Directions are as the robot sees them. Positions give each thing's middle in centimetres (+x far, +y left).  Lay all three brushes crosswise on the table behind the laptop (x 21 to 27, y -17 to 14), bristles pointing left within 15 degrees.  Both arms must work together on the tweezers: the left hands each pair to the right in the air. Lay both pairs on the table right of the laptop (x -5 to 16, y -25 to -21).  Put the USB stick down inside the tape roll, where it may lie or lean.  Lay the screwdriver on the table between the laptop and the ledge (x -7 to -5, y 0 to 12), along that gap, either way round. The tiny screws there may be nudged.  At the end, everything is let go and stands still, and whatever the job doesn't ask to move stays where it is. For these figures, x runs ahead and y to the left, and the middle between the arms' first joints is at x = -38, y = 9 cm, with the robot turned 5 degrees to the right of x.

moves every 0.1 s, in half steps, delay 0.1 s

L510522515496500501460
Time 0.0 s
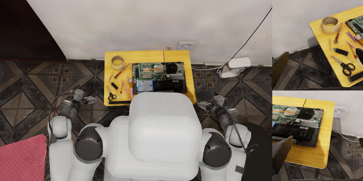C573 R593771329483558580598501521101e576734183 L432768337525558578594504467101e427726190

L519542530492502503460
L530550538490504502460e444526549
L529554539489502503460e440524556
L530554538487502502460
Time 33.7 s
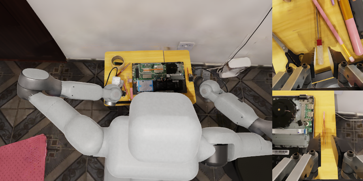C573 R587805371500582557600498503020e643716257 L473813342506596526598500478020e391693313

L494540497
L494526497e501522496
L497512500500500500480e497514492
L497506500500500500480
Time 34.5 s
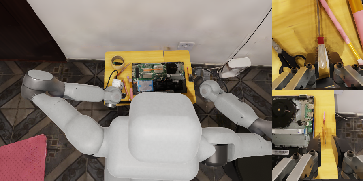C573 R587805371500582557600498503020e643716257 L472820341505596526598501478011e392697314

L497484497
L500462497
L501446499
L504440501
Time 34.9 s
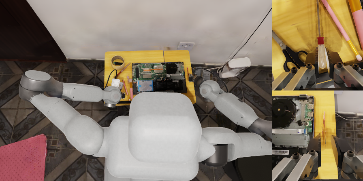C573 R587805371500582557600498503020e643716257 L471815340505597525598501479011e390695312

L504442501
L504464504e486494483
L504486504e491504489
hold
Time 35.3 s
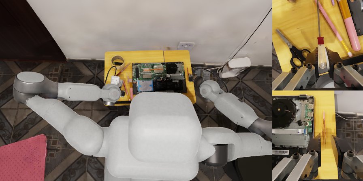C573 R587805371500582557600498503020e643716257 L472807340505596526598501478011e388692310

hold
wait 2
L510498498500510500490
L518498498500520500490
L530498498500526500490
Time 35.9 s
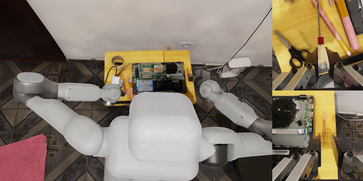C573 R587805371500582557600498503020e643716257 L473807340506596526596501474011e388692310

L534500497500530500490
L535500498500534500490
L534502497500536500490
L535500498500536500490e511502514
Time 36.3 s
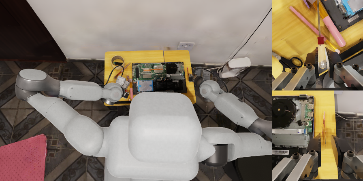C573 R587805371500582557600498503020e643716257 L480806339513596523587500451011e390691313

L535502498501534501490e516500518
L537500500500534500490
L537500497500536500490
L534500503501534501490
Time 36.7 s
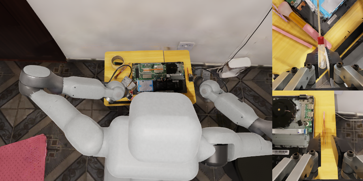C573 R587805371500582557600498503020e643716257 L488806337518596519571500430011e394690317

L535502498499534501490e539470541
L534502500500534500490e543460545
L530500504501536501490
L530502501501536501490
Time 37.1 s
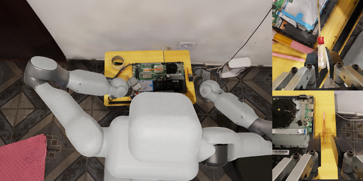C573 R587805371500582557600498503020e643716257 L496806336523596513551500414011e401685324

L534502503501534501490
L531508500501534501490e563458545
L531510503501536501490e574450547
L521518504501534504490
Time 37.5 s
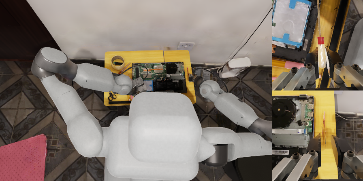C573 R587805371500582557600498503020e643716257 L504807335526596507526500403011e411680332

L523524505501532501490
L517532503500524500490e557488528
L509534503500514503490e553492524
L501528504500510503490
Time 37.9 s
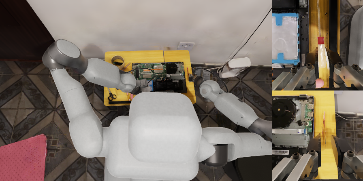C573 R587805371500582557600498503020e643716257 L508812334527596502506500400011e422676338

L501522504
L497522500
L499518499e524498510
L500516500e527496510
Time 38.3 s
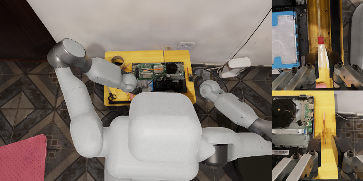C573 R587805371500582557600498503020e643716257 L509816335527596501503500400011e426677340

L496514504501502501490
L496514504
L500516500
L500512500
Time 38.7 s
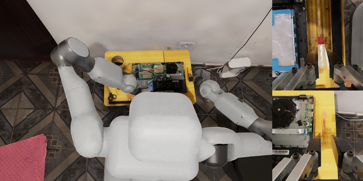C573 R587805371500582557600498503020e643716257 L509819335527596501502500400011e429677341

L500506500500500500514
L499502501500500500509
L500502500500500500506
hold
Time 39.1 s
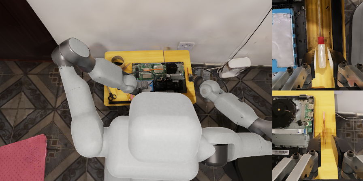C573 R587805371500582557600498503020e643716257 L509820335527596501502500400019e429678341

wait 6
L500490500
L500480500
L499468501500496500500
L499460501501492499500
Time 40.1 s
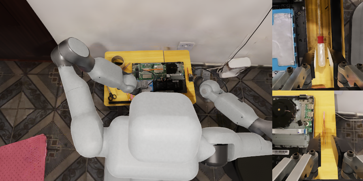C573 R587805371500582557600498503020e643716257 L508818335526596501502500400019e428677340

L497460503503482497500
L493464501501474496500
L492472500500470494500e466492483
L492476500500466494500e467498485
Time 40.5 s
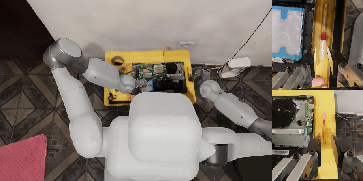C573 R587805371500582557600498503020e643716257 L507811336528596506518501402019e422674338

L490480499501466496500
L491480497500466494500
L491482494500466494500
L490486499503466494500
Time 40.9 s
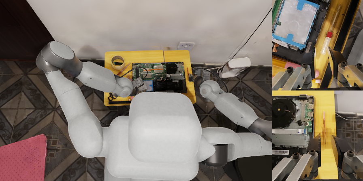C573 R587805371500582557600498503020e643716257 L504807337527595515543502410019e415676334

L490490496503466494500
L486494494501466496500e463538478
L484496496501466496500e464542476
L486498497501464493500
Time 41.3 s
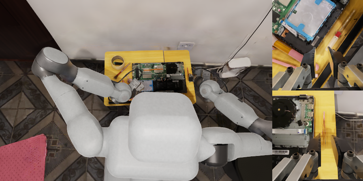C573 R587805371500582557600498503020e643716257 L500806338525594525565503424019e409682331

L486498497503464494500
L483498497501466496500
L486498497503466494500
L484498502504464496500
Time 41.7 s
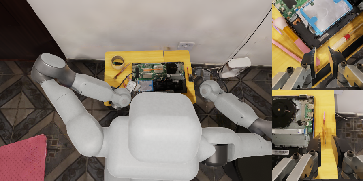C573 R587805371500582557600498503020e643716257 L497806339520592533583502445019e405689328

L484500496503466497500
L486498497503466497500e493546487
L486498497503466497500e494548486
L487500499503464497500
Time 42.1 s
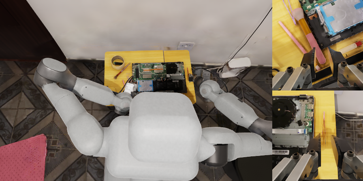C573 R587805371500582557600498503020e643716257 L492806340511591541595502469019e405696326

L486500500503466497500
L487502502504466496500
L483504503504464499500
L487506502504468499500
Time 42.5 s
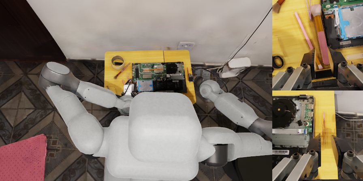C573 R587805371500582557600498503020e643716257 L488806341501589545600501495019e406703326

L494504503503482500500
L494504503503484500500
L493502504503480500500
L493506501503478500500
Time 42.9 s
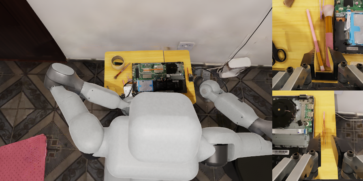C573 R587805371500582557600498503020e643716257 L486807341493588547599502512019e410708326

L497502503501488499500
L497502503501488499500
L492502506503480500500
L499502504503488500500
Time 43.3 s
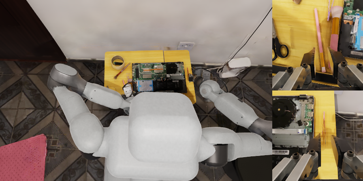C573 R587805371500582557600498503020e643716257 L484808341487587547597501524019e412711327

L501500504e496512493
Le491508492
hold
hold
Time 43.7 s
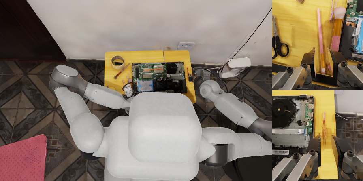C573 R587805371500582557600498503020e643716257 L484808342486587547596501527019e413713326

hold
L500518506
L497538509
L494550506
L494554503e494540475
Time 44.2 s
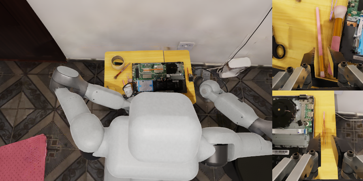C573 R587805371500582557600498503020e643716257 L484813343486587547596500527019e413715325

L497540500e491538472
L496528496
L501512499500500500480
L501504501500502500480
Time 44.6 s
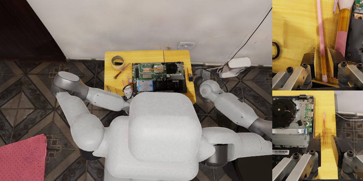C573 R587805371500582557600498503020e643716257 L483820343485587547596501527015e412721322

L503500500500502500490
L500500500500500500494
L499500499500500500494
L500500500500500500494
L500490500
L500482503
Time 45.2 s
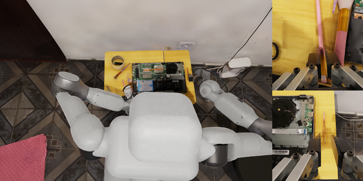C573 R587805371500582557600498503020e643716257 L483820343486587547596501527006e412721322

L500462506e482492490
L500444506e479488490
L504442501
L507442501
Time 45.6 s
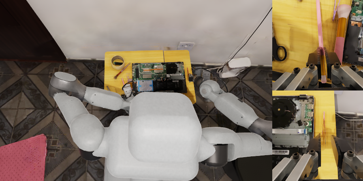C573 R587805371500582557600498503020e643716257 L482812344485587547596502527006e410719321

L504464504
L504484507e499490504
Le494504494
hold
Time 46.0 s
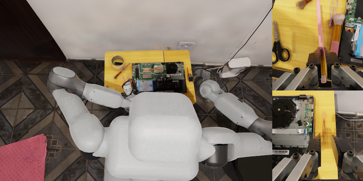C573 R587805371500582557600498503020e643716257 L483806344486587547596501527006e410713324

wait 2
L507492510500510500494
L516484521500518500494
L526478537500526500494
L533478546501532499494
L536482555501532499494
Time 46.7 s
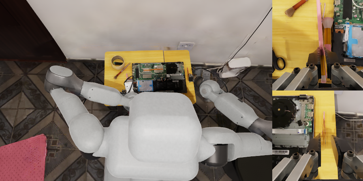C573 R587805371500582557600498503020e643716257 L488804348494587548599501511006e408709325

L534492556500534500494e496458513
L536494560503534500494
L529496562503534503494
L532500559501534501494
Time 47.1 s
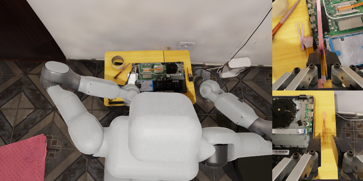C573 R587805371500582557600498503020e643716257 L496802358507587548599500484006e407702326

L532498562503532500494
L530498561501534501494
L533498561501534501494e503486506
L533498563503534500494e506490506
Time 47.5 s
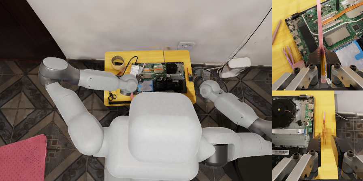C573 R587805371500582557600498503020e643716257 L504802368520588544591500458006e408696328

L534498562501532499494
L533498563501532501494
L533498563503534503494
L532498562501534501494
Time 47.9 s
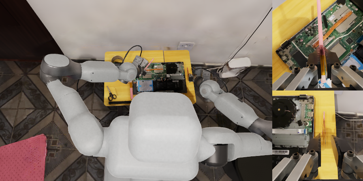C573 R587805371500582557600498503020e643716257 L513802379531587537577500436006e411693331

L530498563501532501494
L529498568503532503494
L530500563501534501494
L529500565501534501494
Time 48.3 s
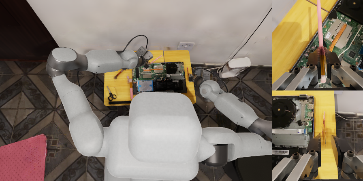C573 R587805371500582557600498503020e643716257 L521802389541587527556500417006e419690336

L526500568503532503494
L527506566504532501494
L526512562503532500494
L517530554501532501494
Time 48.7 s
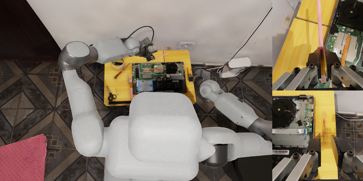C573 R587805371500582557600498503020e643716257 L528803399547587516532500405006e432689341

L515544548503530503494
L503532531501516504494
L497530523501508501494e527540498
L500532517500510500494e523546494
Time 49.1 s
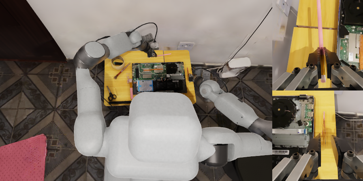C573 R587805371500582557600498503020e643716257 L531809406548587508514501401006e445694344

L507536510499508499494
L507520510
L499518507
L499518504
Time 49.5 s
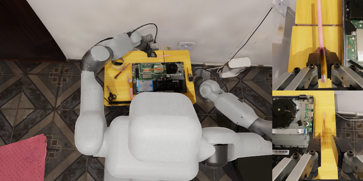C573 R587805371500582557600498503020e643716257 L532815407549587505510501400006e450701343

L500518500
L500516500
L499514501500502500494e503524494
L500508500e500522494
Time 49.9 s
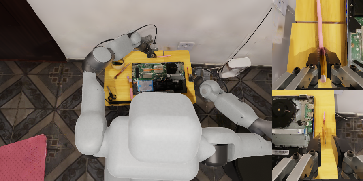C573 R587805371500582557600498503020e643716257 L532818408548587505509501400006e451704342

L504506501
L501510501
L500510500
L501504499500500500514
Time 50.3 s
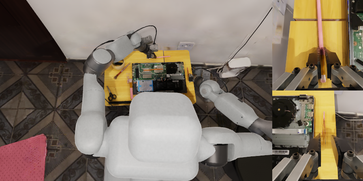C573 R587805371500582557600498503020e643716257 L532820408549587505509501400006e451707342

L501502499500500500509
L501502499500502500506
hold
hold
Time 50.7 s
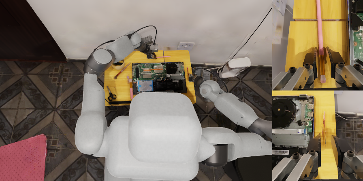C573 R587805371500582557600498503020e643716257 L532820408549587505509501400015e452707342

hold
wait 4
L499490499
L499480499
L497460497501504501513
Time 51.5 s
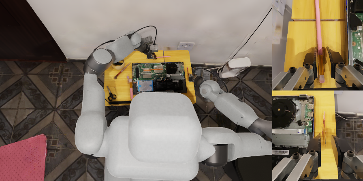C573 R587805371500582557600498503020e643716257 L532819407549587504508501400015e451706342

L494444494501510501513
L489440480500520503509
L481444470501528504500e467466502
L476460459501534504500e465476499
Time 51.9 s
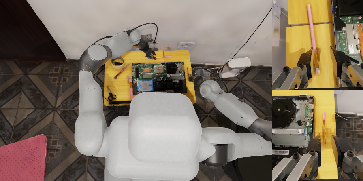C573 R587805371500582557600498503020e643716257 L529811403546589499497501400027e447699343

L480468452501534501500
L474480446503536503500
L467488442501538504500
L463494441501536504500
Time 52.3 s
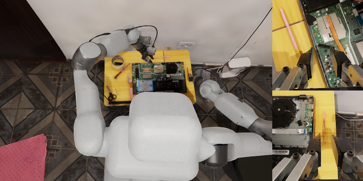C573 R587805371500582557600498503020e643716257 L523806393542590488471501404027e441695343

L466496441503536506500e469486495
L464496440503536506500e470490493
L475490437501536501500
L471490438503538503500
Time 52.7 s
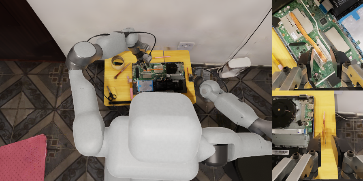C573 R587805371500582557600498503020e643716257 L515807380534592480446501416027e436692342

L467492439503538503500
L466494438503536503500
L464494440504536504500e472488492
L467494439504538504500e470490490
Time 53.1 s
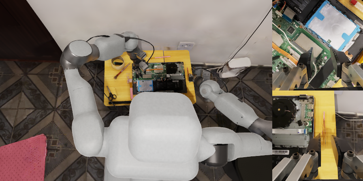C573 R587805371500582557600498503020e643716257 L507807368524594474425501434027e432687342

L474492438503536500500
L473492437503538500500
L466494438504538501500
L467494437504536501500
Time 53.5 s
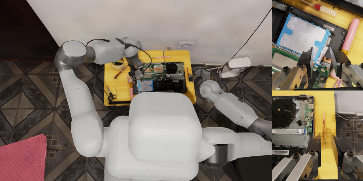C573 R587805371500582557600498503020e643716257 L500807355514595471410501457027e427685340

L470494442504534501500
L484494462503522500500
L488496469503518500500e483502492
L483500472503518500500e482504493
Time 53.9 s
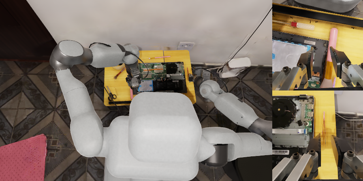C573 R587805371500582557600498503020e643716257 L494807346507596472403500477027e424682339

L490500468501516499500
L491500475501514499500
L494498486500508500500
L497498492500506500500
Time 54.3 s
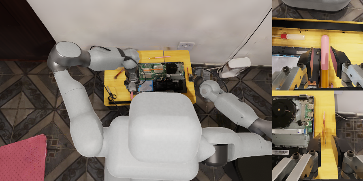C573 R587805371500582557600498503020e643716257 L491807340504596472401500488027e422682338

L496500493503508500500
L496500490501508499500
L496500490501506499500
L494500492503506500500
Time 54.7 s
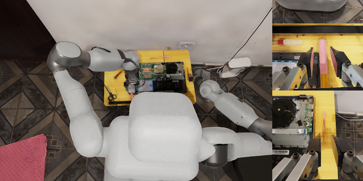C573 R587805371500582557600498503020e643716257 L490808338502596473400500493027e422682338

L496500490501506499500
L499498496
hold
L501496501
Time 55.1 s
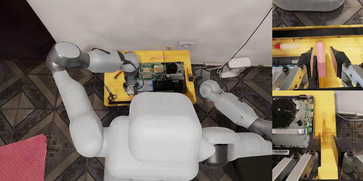C573 R587805371500582557600498503020e643716257 L489809337501596473400500496027e421682338

L501496501
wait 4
L501520501
L501538501
L499550496
L497552497
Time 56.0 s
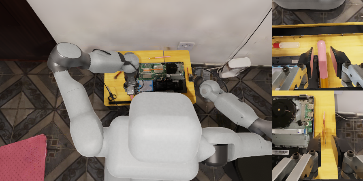C573 R587805371500582557600498503020e643716257 L489813337502597474400501496027e422684338

L497540497
L497526497
L499514499499498501472
L499506499499498501472e497514497
